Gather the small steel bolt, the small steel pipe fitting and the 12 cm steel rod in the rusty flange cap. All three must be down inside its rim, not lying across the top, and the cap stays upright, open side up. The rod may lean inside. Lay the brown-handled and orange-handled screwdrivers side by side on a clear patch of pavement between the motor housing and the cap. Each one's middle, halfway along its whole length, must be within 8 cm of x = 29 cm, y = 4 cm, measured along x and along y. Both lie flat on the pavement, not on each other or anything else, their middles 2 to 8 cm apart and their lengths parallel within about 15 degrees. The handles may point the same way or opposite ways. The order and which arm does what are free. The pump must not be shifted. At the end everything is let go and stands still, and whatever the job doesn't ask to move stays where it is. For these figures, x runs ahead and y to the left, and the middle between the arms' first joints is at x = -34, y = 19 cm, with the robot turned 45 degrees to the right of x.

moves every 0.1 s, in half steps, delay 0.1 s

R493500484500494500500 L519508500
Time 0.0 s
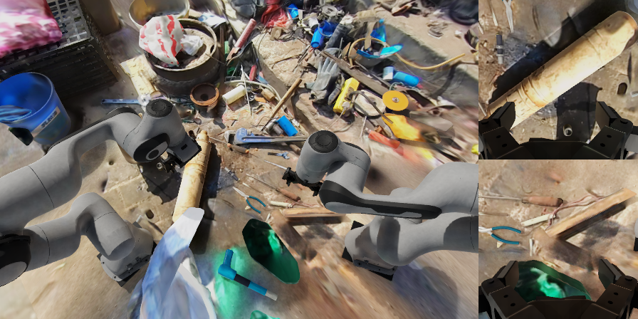C563 R558740340502600501590499457085e664656288 L452739366501600501430501429085e368655281

R486500469500488500500 L536516498
R482500457500484500500 L558528497
R483500458500484500500 L567530498
R485500459500486500500 L567530498
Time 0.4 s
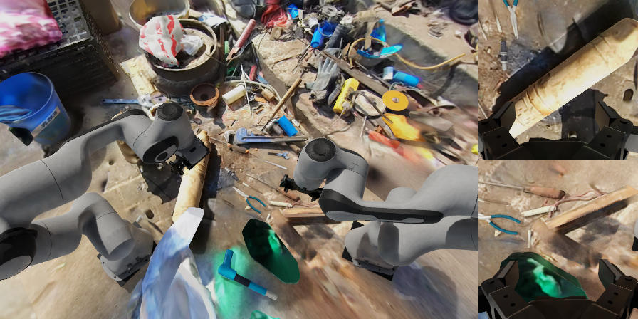C563 R556740333502600501594499466085e665656289 L460743365501600501430501429085e373653286

R485500454500484500500 L567528498
R487500448500482500500 L564528498
R487498448499482502500 L564528498
R489500447499482502500 L564530498500496500500
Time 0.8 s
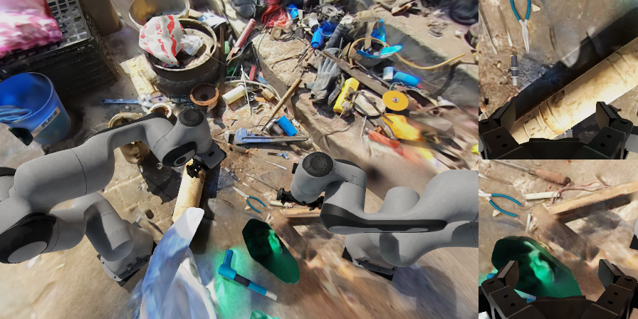C563 R552740323502600502598499478085e666656291 L473749365501600501430501429085e383649294

R491500448498482499500 L566530499498494499500
R492502447498482499500 L566530499
R495500446500482500500 L566530499497494501500
R495500446500482500500 L567528498499492502500
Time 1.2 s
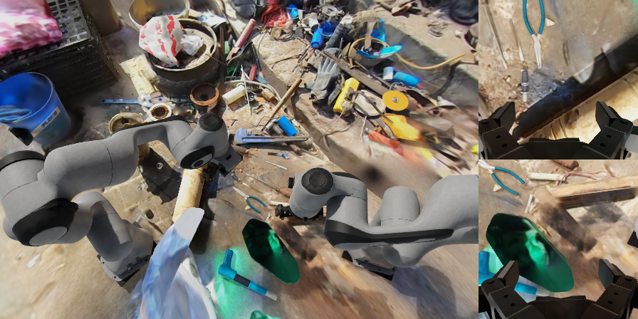C563 R551741312502600502600499492085e667657293 L486756364501600500432501427085e394648303

R497500447500482500500 L567528498
R501500447500482500500 L564530498500494500500
R501498447500482500500 L563530500500492500500
R504498446498482499500 L563530500499494502500
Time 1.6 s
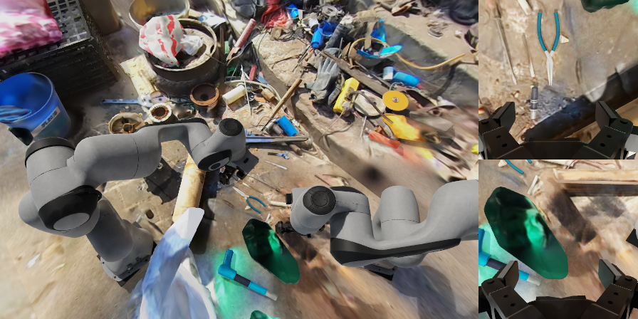C563 R550741301501600502600499506085e668657295 L500762364501600499436500423085e405648311

R506500450498484499500 L566530499499494502465
R506500455500484500500 L566530499497492501465
R506500455500484500500 L564530498500492500469
R506498462500488500500 L564530498500494500479
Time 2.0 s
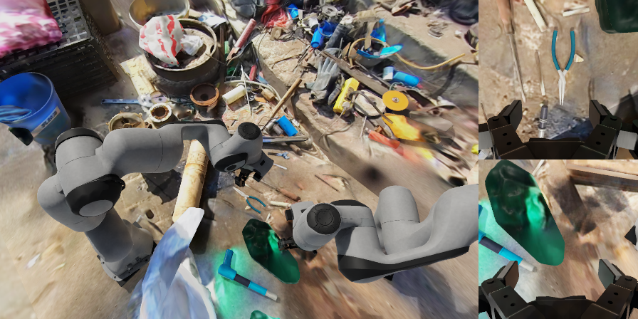C563 R552741290501600502598498520085e669657297 L515769363501600498440498420062e418652320

R506498471500490500500 L564530498500494500488
R507498476500490500500 L563530500497492501500
R505500484 L564530501499492502500
R503500495 L567530498499494502500
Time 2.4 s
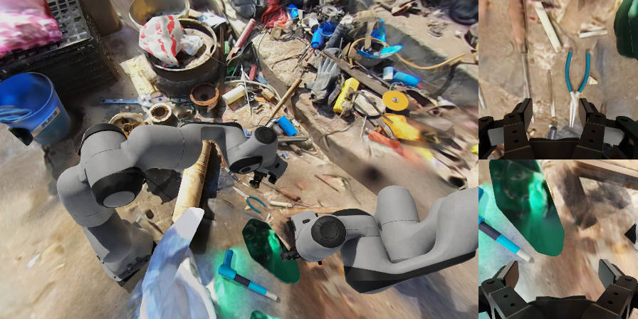C563 R553740285501600503597499526085e670658298 L528776363501600497444498417050e428658326

L565530497499494502500
L561532499
L560532501500496500500
L561532499500494500500
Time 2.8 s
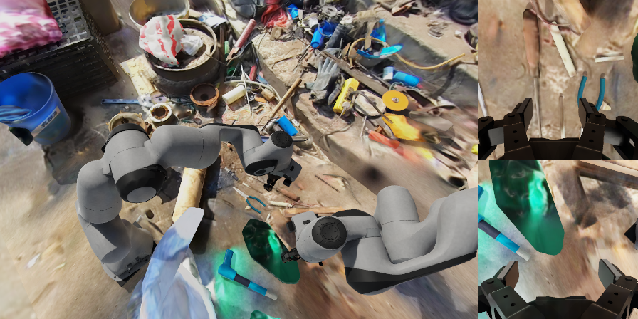C563 R553740285501600502597498526085e670658298 L539782362501600496447497415050e437665331

L559532498
L551528500
L537520501
L528516503
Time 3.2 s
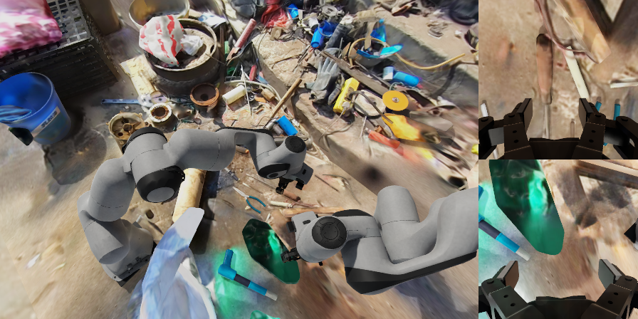C563 R553740285501600502597498526085e670658298 L551789361501600496448497414050e447674334

L525514501
L524516498
L517512499
L511508502
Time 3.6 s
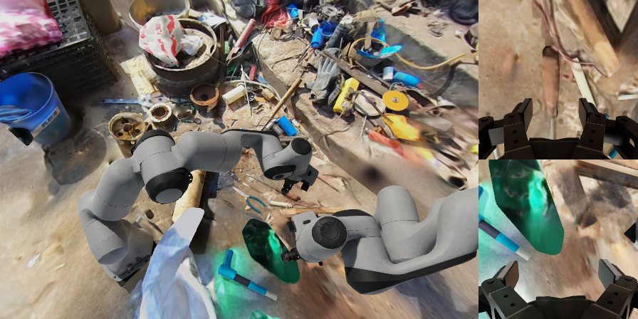C563 R553740285501600502597498526085e670658298 L555791361501600496448497414050e450678334

L511506502
L512510500
L512512500
L509512501
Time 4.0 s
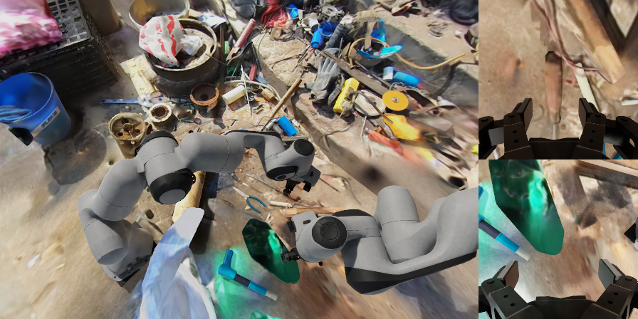C563 R553740285501600502597498526085e670658298 L557793361501600496448497414050e452680335

L506510501
L504504500
hold
hold
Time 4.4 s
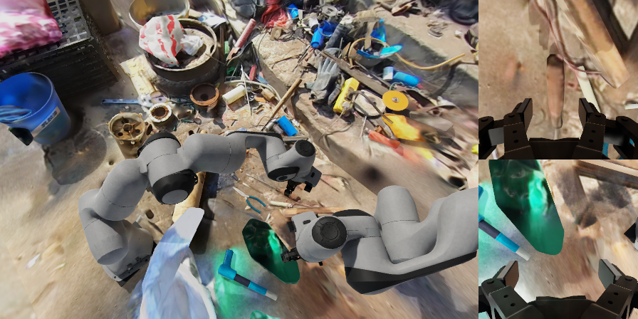C563 R553740285501600502597498526085e670658298 L558794361501600496448497414050e453681335

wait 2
L497524501499496502500
L497546501
L499536502
L503526499
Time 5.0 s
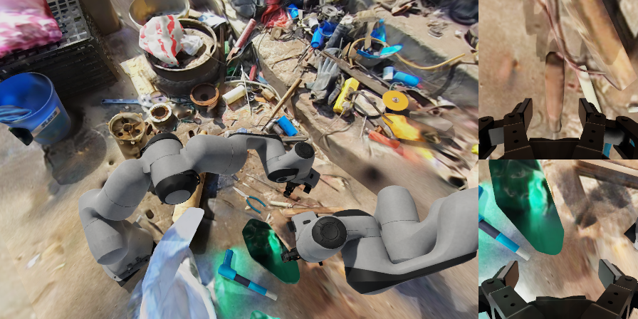C563 R553740285501600502597498526085e670658298 L558801361500600495450496413050e455684336

L500520500
L498532499
L502526501
L502514501
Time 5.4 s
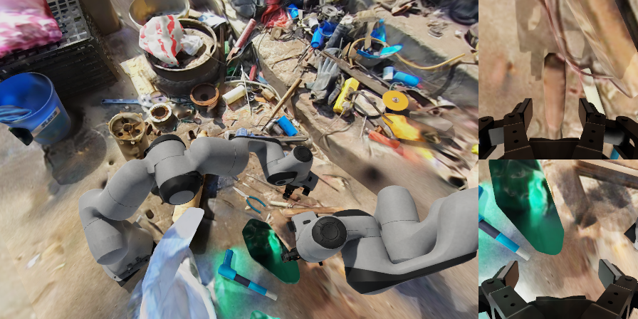C563 R553740285501600502597498526085e670658298 L558806361500600495450496413050e456686336

L502510501
L500516500
L503514499
L503508499
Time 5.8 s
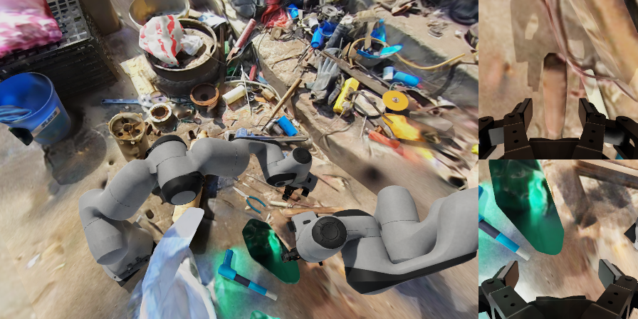C563 R553740285501600502597498526085e670658298 L558808361500600496450496413050e457688336

L502508501
L502510501
L502512501
L503506499500498500460
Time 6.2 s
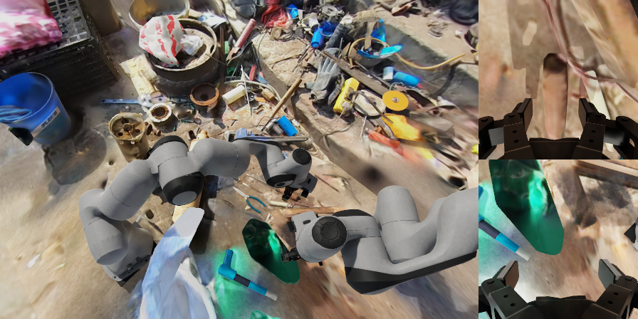C563 R553740285501600502597498526085e670658298 L558810361500600496450496413050e458689337

L502502501500498500460
L502500501501500498460
L500500500500500500464
L498500499500500500473
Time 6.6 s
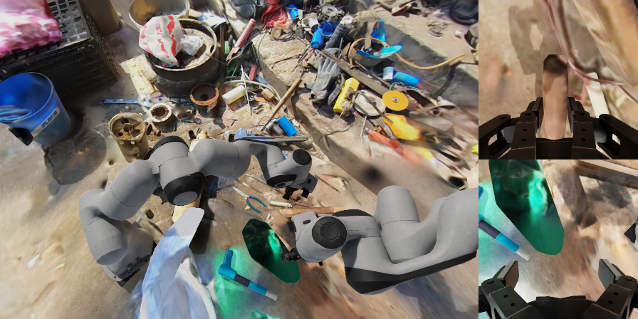C563 R553740285501600502597498526085e670658298 L558810361500600496451496413025e458689337

L498502499500500500475
L498502499500500500475
L495486501500500500475
L490470506
L477434519
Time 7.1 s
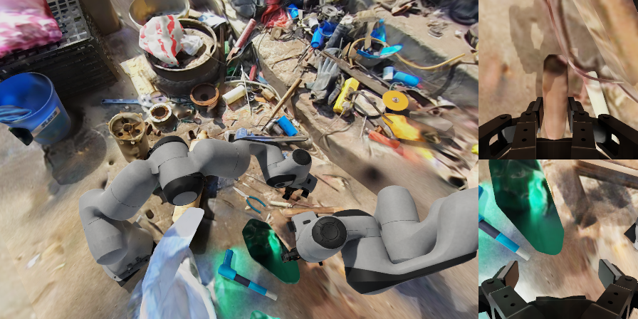C563 R553740285501600502597498526085e670658298 L557809361500600496451497413025e457687336

L464412530
L450410540498496499490
L445422542498490499490
L440434546500484500490
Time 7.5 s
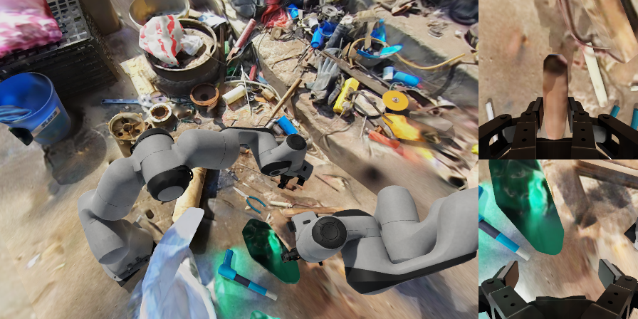C563 R553740285501600502597498526085e670658298 L548791370500600496455497411025e447675336

L438436549500480500490
L445450546500482500490
L450464540498484499490
L457474537498484499490
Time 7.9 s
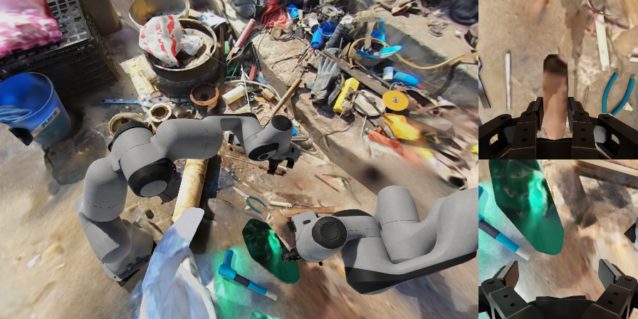C563 R553740285501600502597498526085e670658298 L536780380501600496468497405025e438667335

L453474540500482500490
L451474543500482500490
L453478540500482500490
L452482541500482500490
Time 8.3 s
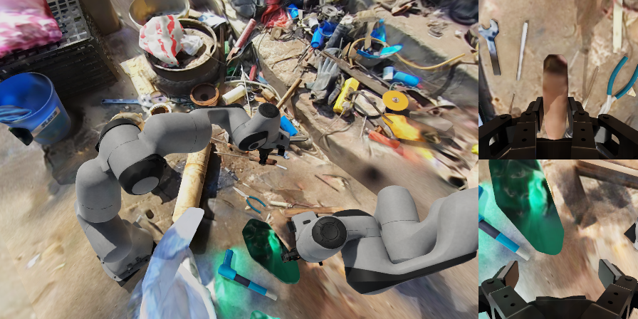C563 R553740285501600502597498526085e670658298 L527776388501600496479497402025e433663335

L451484543500480500490
L452486541498480499490
L451488543498480499490
L449492542500480500490
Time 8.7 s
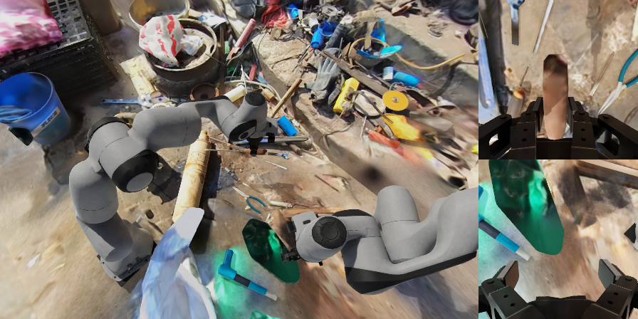C563 R553740285501600502597498526085e670658298 L517773398502600496495496400025e428661335

L450494545500480500490
L453496544500478500490
L452498546500478500490
L451498543500480500490
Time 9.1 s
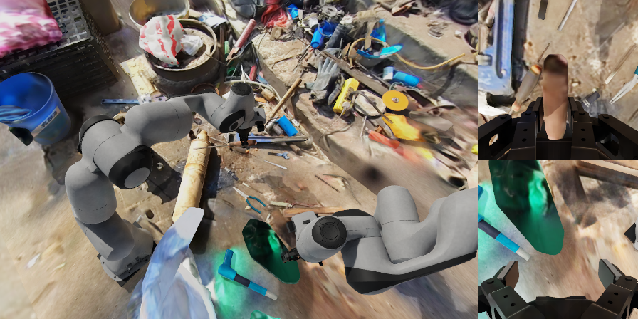C563 R553740285501600502597498526085e670658298 L506772408502600497511496401025e425660336

L451500543501478498490
L451502543501478498490
L451504543501480498490
L453506544500478500490
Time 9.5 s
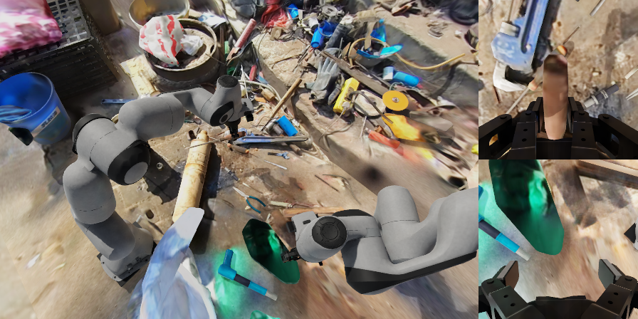C563 R553740285501600502597498526085e670658298 L495773417503600497527497404025e422659338

L454506547500478500490
L455510545500480500490
L456510546501480498490
L455512545501478498490
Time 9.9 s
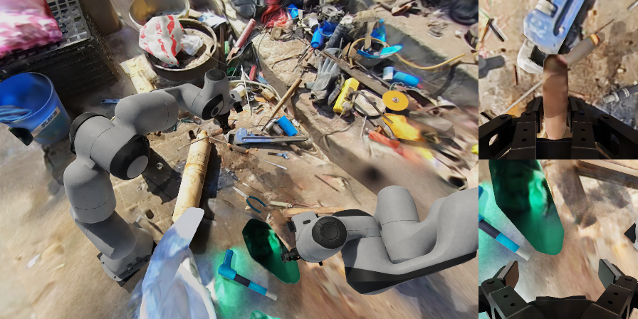C563 R553740285501600502597498526085e670658298 L483775428503600498545497411025e420660341

L455512545500480500490
L454514547500480500490
L455514548500480500490
L455516545501482498490
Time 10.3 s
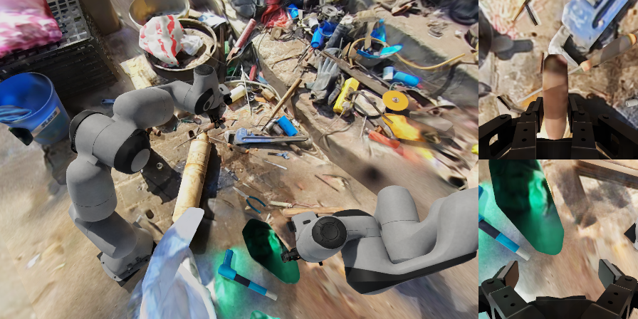C563 R553740285501600502597498526085e670658298 L474778436503600498557497418025e420662344

L456518543501482498490
L456518543500482500490
L456518546500482500490
L456520546500482500490
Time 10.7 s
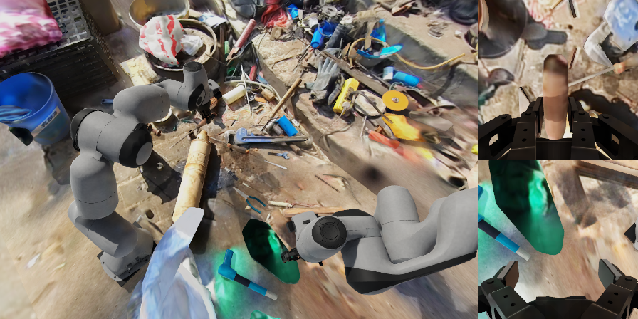C563 R553740285501600502597498526085e670658298 L462783447503600499570497428025e419665350

L455522545500484500490
L457522544500486500490
L464520541501488498490
L469518533501490498490
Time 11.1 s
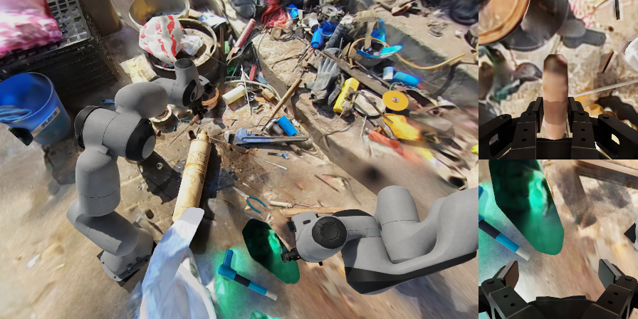C563 R553740285501600502597498526085e670658298 L452788456503600499577497437025e419668355

L476516525501492498490
L488508516
L492506514500496500490
L492506514
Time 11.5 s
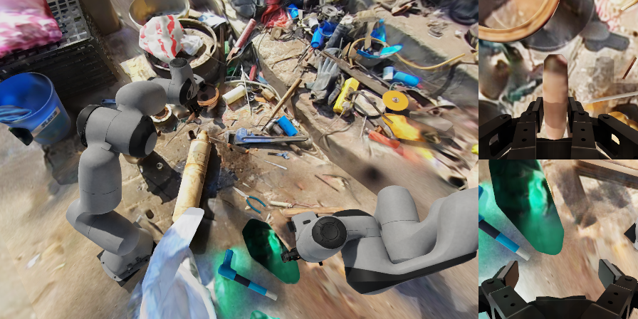C563 R553740285501600502597498526085e670658298 L448790459504600500580497440025e418671358

L486510515498496499490
L491506511
L495504509
L498504508500498500490
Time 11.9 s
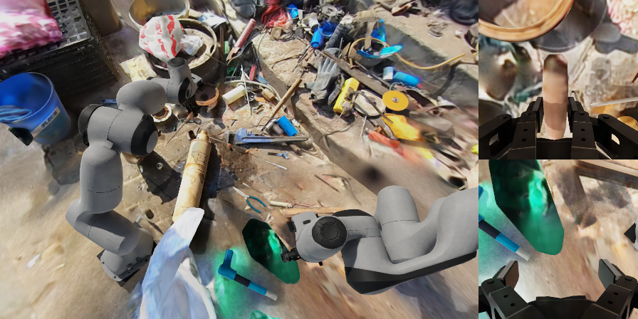C563 R553740285501600502597498526085e670658298 L445792461504600500581497442025e418673360

L498506508
L496508507
L496508507
L497506505
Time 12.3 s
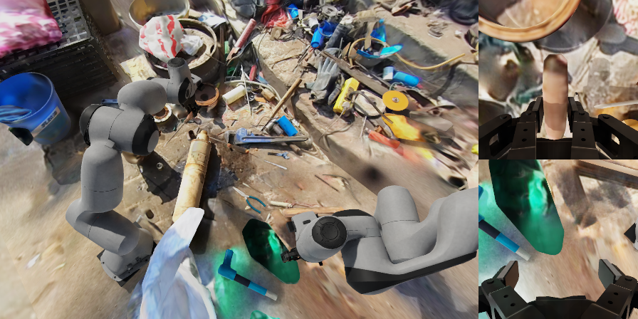C563 R553740285501600502597498526085e670658298 L444794462503600499582497443025e419673361

L500502504
L503498502
L503498502
hold
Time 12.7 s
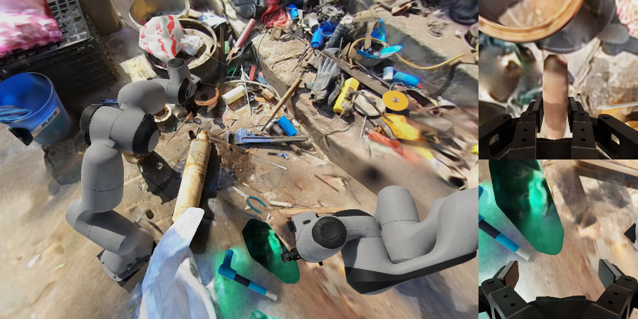C563 R553740285501600502597498526085e670658298 L444794463503600500582497443025e419674361

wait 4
L500522500
L500544500500498500490
L501536503
L501526503
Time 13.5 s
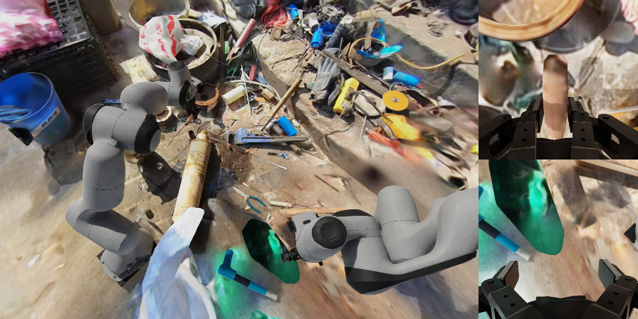C563 R553740285501600502597498526085e670658298 L444801462504600499582497443025e419676363

L501518503
L500530500
L501526503
L502516501
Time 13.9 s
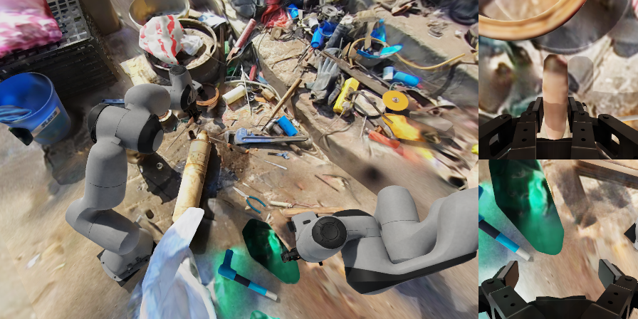C563 R553740285501600502597498526085e670658298 L444805463504600499582497443025e420679365

L500510500
L500516500
L502512501
L501508503
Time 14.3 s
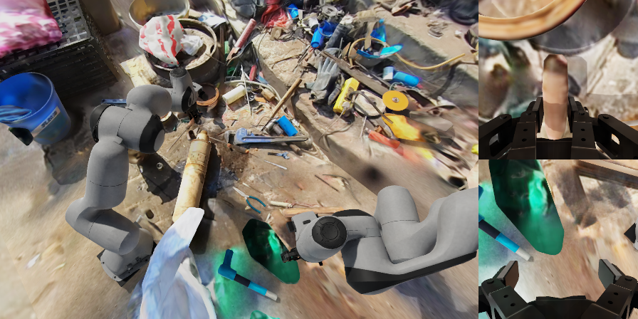C563 R553740285501600502597498526085e670658298 L444808463504600499582497443025e421680366

L499508502
L499510502
L502512501
L502506501501500498518
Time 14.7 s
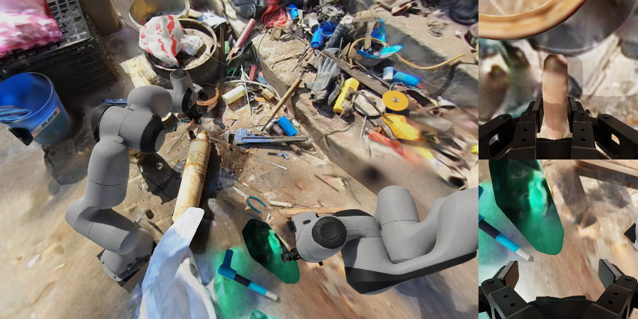C563 R553740285501600502597498526085e670658298 L444810463504600499582497443025e421681367

L500502500501500498518
L500502500500500500518
L500502500502500501510
hold
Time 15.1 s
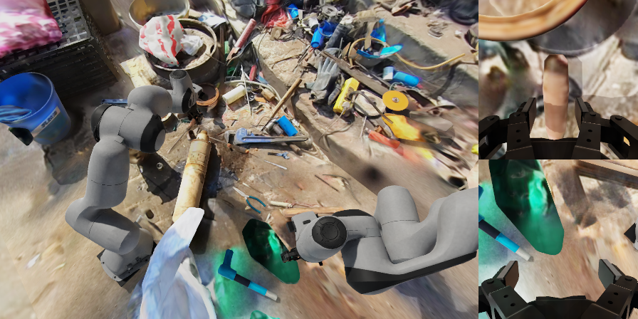C563 R553740285501600502597498526085e670658298 L444810463505600500582496443043e421682367

hold
hold
hold
hold
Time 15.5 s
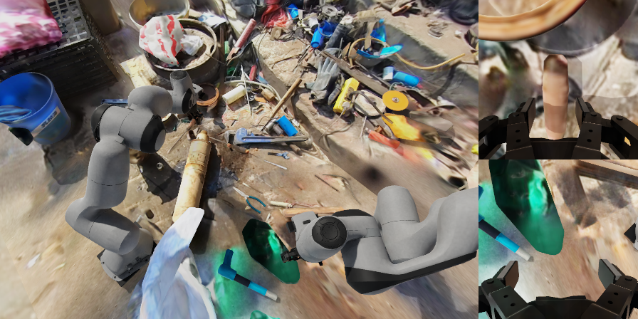C563 R553740285501600502597498526085e670658298 L444810463504600500582497443043e421681367

L498480499
L498460499
L503436495497508501500
L508432491497516501500
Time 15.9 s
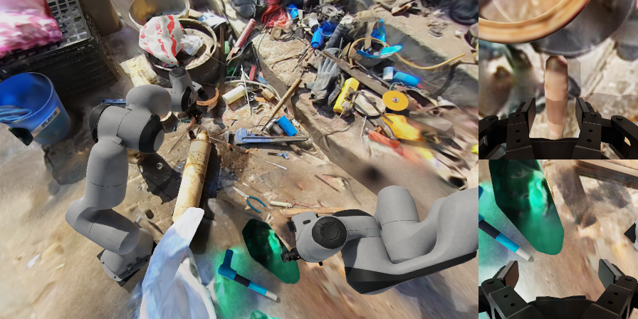C563 R553740285501600502597498526085e670658298 L444805463504600501582497442043e420679365

L521438484499520502500
L527446479499524502500
L539452470498528503500
L541456471498528503500
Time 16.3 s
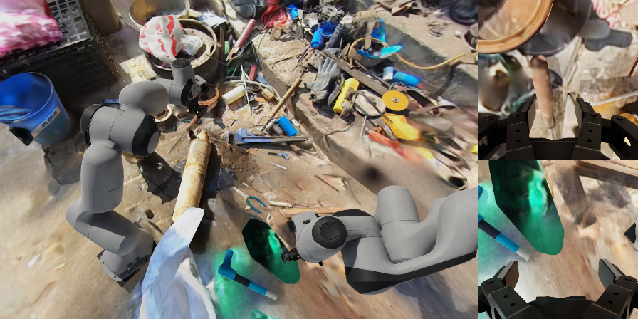C563 R553740285501600502597498526085e670658298 L449792460503600499571498430043e419673360

L545466467498530503500
L550476462498532503500
L552486459499534502500
L552490459501534503500
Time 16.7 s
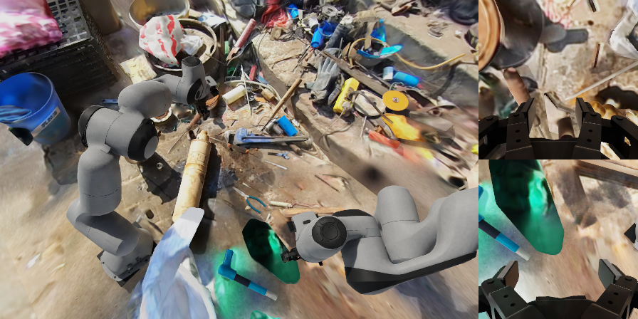C563 R553740285501600502597498526085e670658298 L460785453500600498553499415043e421669355

L550496460501536503500
L551500461501536503500
L552502459501536503500
L551504461501536503500
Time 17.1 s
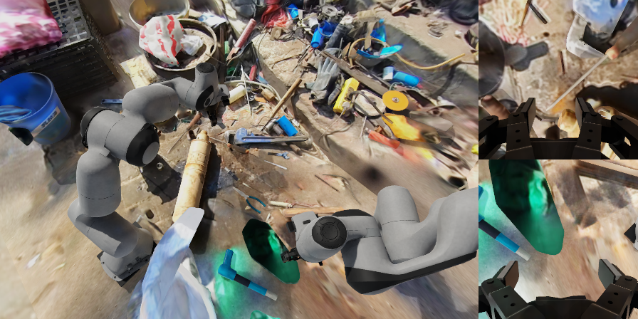C563 R553740285501600502597498526085e670658298 L471785444497600499528500404043e423667351

L552504459501536503500
L551506461501536503500
L551508461502534504500
L551508461502534504500
